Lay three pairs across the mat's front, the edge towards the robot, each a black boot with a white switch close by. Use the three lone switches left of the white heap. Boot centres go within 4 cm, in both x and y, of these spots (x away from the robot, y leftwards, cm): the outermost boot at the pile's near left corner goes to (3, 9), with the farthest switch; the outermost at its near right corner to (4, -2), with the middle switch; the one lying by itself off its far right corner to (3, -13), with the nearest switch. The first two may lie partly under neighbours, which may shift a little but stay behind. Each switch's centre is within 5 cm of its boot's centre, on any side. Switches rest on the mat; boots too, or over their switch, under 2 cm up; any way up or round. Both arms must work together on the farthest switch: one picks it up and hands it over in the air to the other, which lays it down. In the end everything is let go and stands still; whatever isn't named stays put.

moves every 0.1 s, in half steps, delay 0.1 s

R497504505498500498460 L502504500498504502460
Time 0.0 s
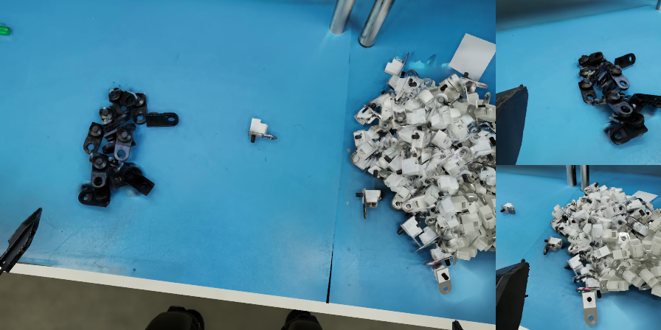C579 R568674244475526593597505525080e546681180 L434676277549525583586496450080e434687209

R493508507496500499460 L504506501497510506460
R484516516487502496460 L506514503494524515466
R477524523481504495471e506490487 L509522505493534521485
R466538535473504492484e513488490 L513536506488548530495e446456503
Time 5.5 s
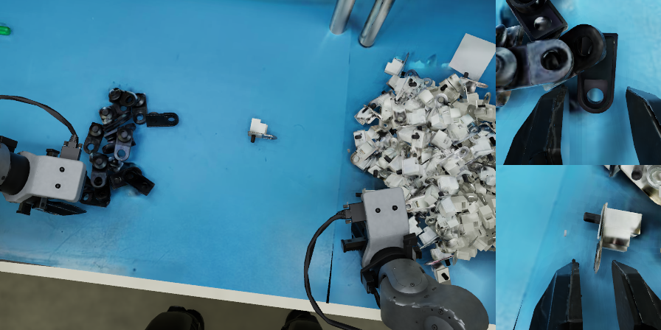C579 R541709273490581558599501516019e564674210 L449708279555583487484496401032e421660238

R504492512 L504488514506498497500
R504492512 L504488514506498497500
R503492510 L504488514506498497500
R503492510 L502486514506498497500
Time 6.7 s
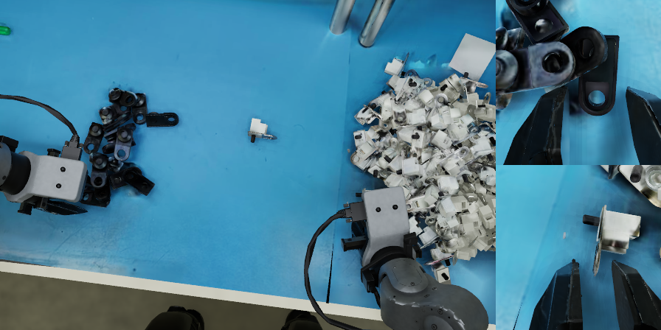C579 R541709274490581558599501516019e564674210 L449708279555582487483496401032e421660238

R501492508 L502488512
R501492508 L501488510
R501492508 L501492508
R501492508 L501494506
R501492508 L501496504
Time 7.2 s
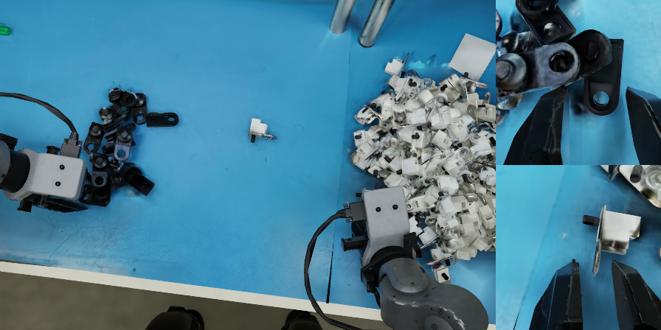C579 R541709274489580558599501516019e564674211 L449707280556582489484498401032e421660238

R501492508 L500496502
R503492508 L500496502
R503494506 L500496502
R503494506 L498496502
R503494506 L498496502
R503494506502500498482 L498500500
R503494506502500500482 L498504498
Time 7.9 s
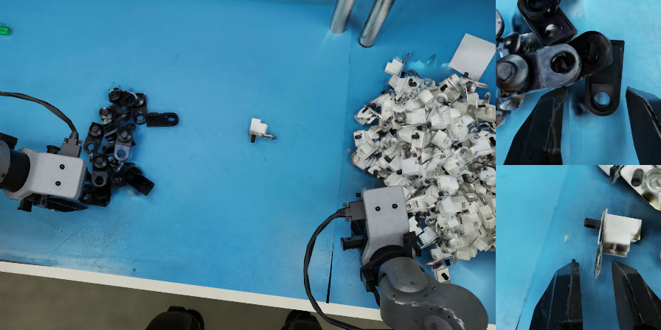C579 R541708274489580559599501516007e564674211 L449707280556582489484498401032e421660238

R503494506502500500494 L499506496
R503496504 L499504496
R504494501502494500500
R504494501502488500500
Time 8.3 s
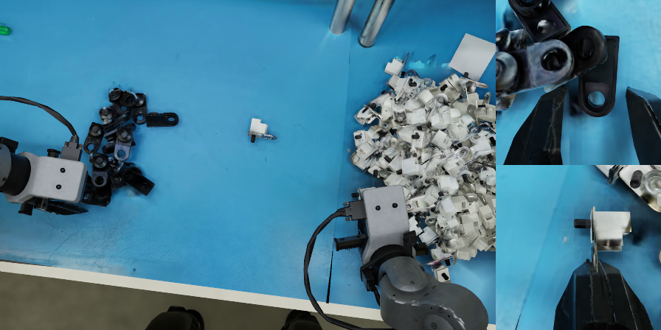C579 R541708274488580558599502517002e565673211 L449708279556582489484498401032e421660238

R508494499504476497500 Le496486503
R508494497504468497500 Le497484505
R510492497504464497500
R506492497504464499500 L501504496
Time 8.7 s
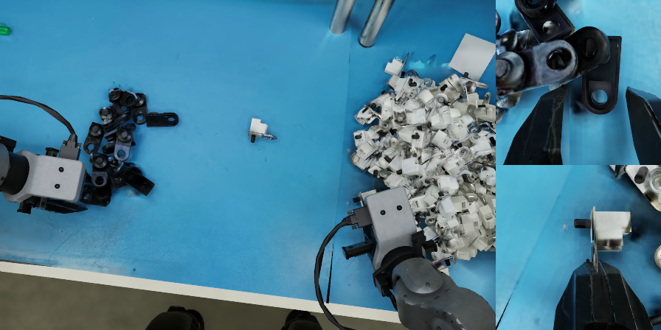C579 R542708273479581555594501534002e569668209 L449707279556582490484499401032e420658238

R506494499504466501500
R508496501502466502500
R510496503504466499500
R513496504504468497500
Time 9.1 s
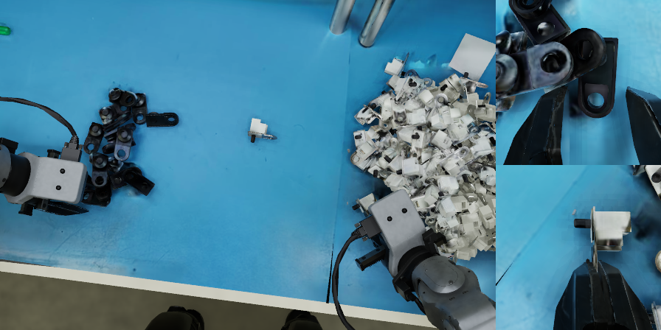C579 R543708271467580549585503553002e572662208 L449708279556582489484498401032e420658238

R513496506506468499500
R515496506504466499500
R517496504504468497500
R517496504504470497500 Le499488504
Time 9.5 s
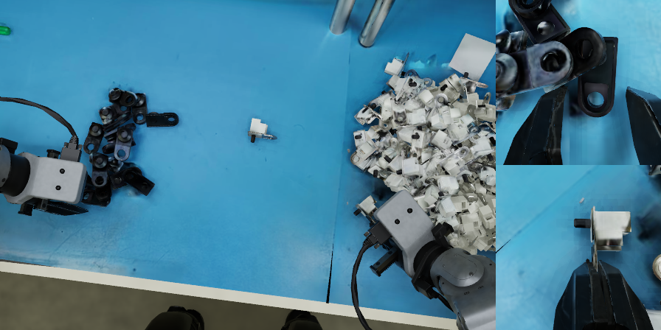C579 R544709271456580542573504569002e574658209 L449708279556582489484498401032e420657238

R515494504504478497500 Le499486506
R513494506506486497500
R513494506505494495500 L499508496
R511494509503498495500
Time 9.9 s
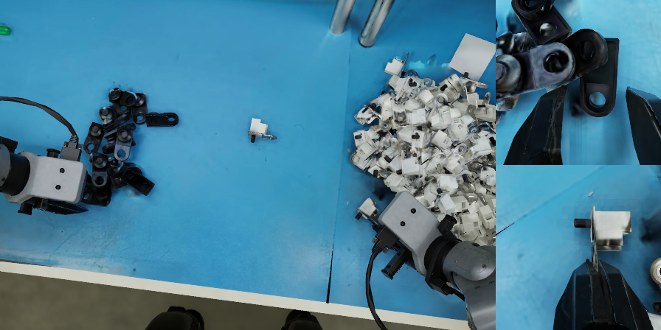C579 R545709270451579537565504576002e574657210 L449707279556582489483499401032e420656239

R511494509
R511494507
R509494509
R509494509
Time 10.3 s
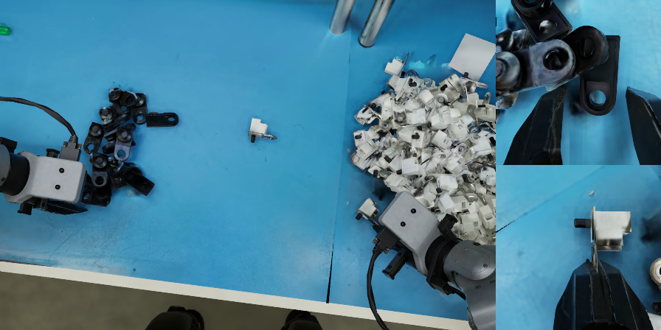C579 R545709270451579537564504577002e574657210 L449708279556582490484499401032e420656239

R511494509
R511494509
R509494509
R511494509
R511494509
R509494509
R509494509
R511494509
R509494509
R509494509
R509494509
R511494507504502497540 L500500498500500500468
R509494509504502497540 L500502498500500500468
R509494509504502497530 L500502498500500500481
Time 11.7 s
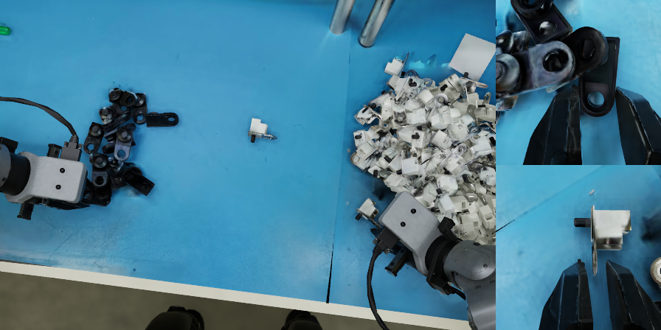C579 R544708269449579535563505578031e574657210 L449708279556582490484499401019e420656239

R516496512505506495511 L498502498500500502482
R513496508499502492500 L498502498500500502482
R511494509496502486500
R507496509485500476500 L495500493
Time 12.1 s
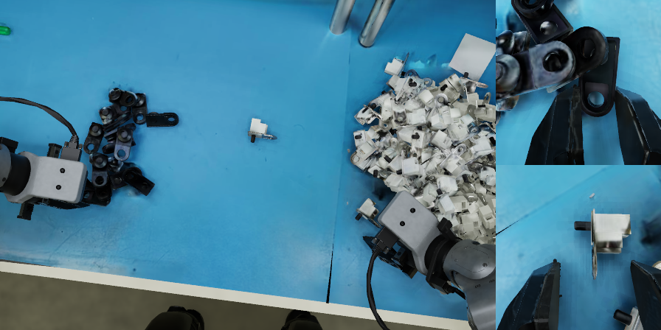C579 R545708270453580536564504577042e573657212 L449708279556582490484499401018e420656238

R501494510477498467500 L492500489
R501498510467498454500 L489496477
R503500508460498447500 L485494468
R508508501456502444500 L494488454498496498490
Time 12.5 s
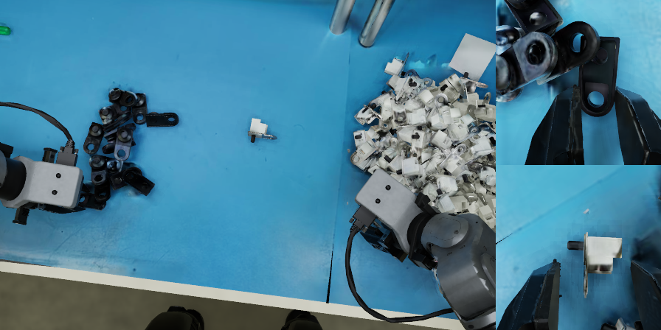C579 R542706274471593520560501580042e569654225 L446708276554583490484498401018e418653236

R516510500458506441500 L505480451499494496490
R518510500460508443500 L521480449501490494490
R519504503462508445500 L532482451503488494490
R519502505467508450500 L535492459501488494490
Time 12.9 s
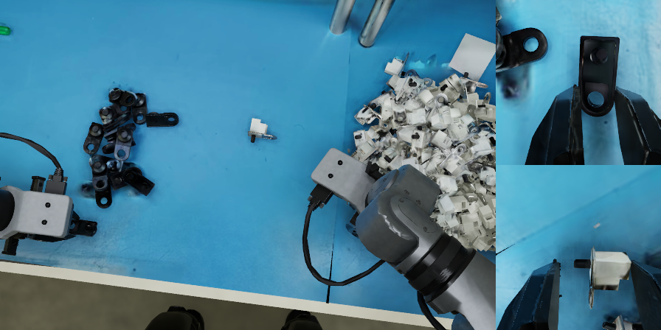C579 R540708274501600495559503580042e557650242 L447705267555584493490498401018e415646229

R521498507474508455500 L535500465499488494490
R521496509481508462500 L527512474499490496490
R518492514486506470500 L515518480498494498490
R516492516493504479500 L506516487
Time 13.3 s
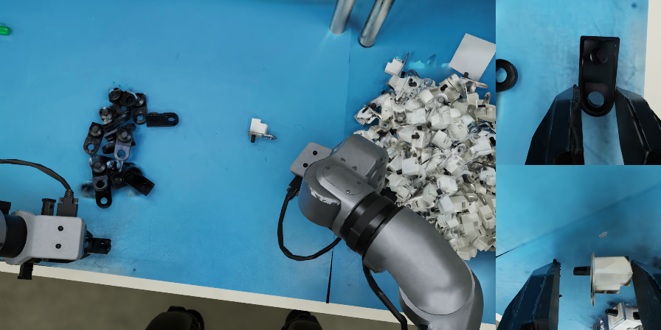C579 R540709273522595478561504579042e544647250 L451706262557582497495500400018e415640227

R516492514498502484500 L501514492
R514492512501500490500 L499510492
R512492512503500494500 L499506494
R510492513505502495500 L497504494
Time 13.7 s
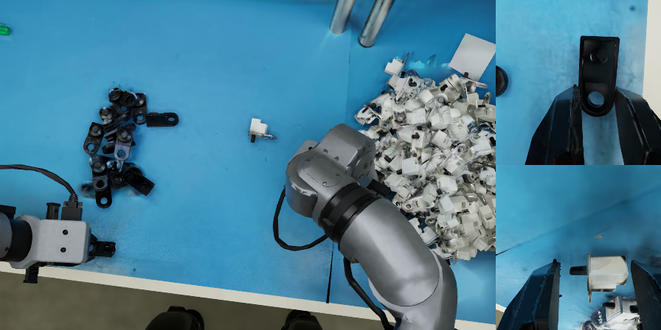C579 R541709273527593475562504579042e539647252 L452707262557582497495500400018e415641227

R508492513505500495500 L497504494
R508492513505500495500 L497504494
R508492511506500497500 L497504494
R508492513506500497500 L497504494
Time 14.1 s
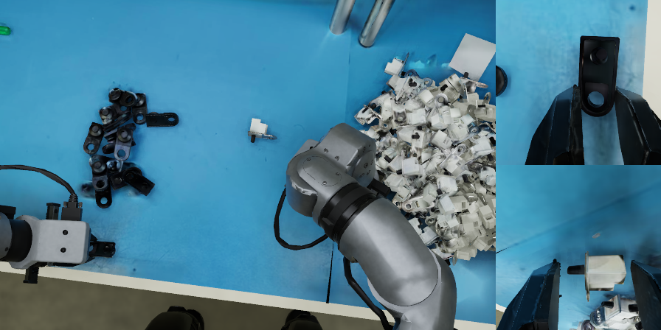C579 R541709273527593474562504579042e539647252 L452707262557582497495499400018e415641227

R506492511 L497504494
R506492511506502497500 L497504494
R506492511506500497500 L497504494
R504492512 L497502496
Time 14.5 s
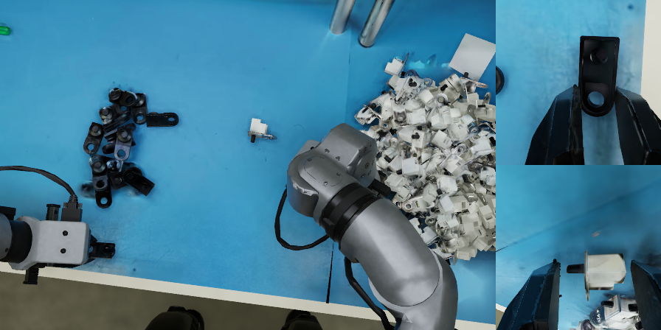C579 R541709273527593475562504579042e540647252 L452707261557582497496499400018e415641226

R504492512
R506492511
R504492512
R504492512
R504492512
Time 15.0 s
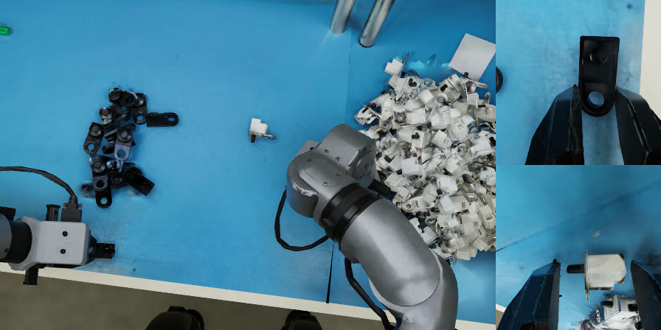C579 R541709273527593475561504579042e540647252 L451707261557582496496499400018e415641226

R506492511
R504492512
R504492512
R504492512
R504492512
R504492512
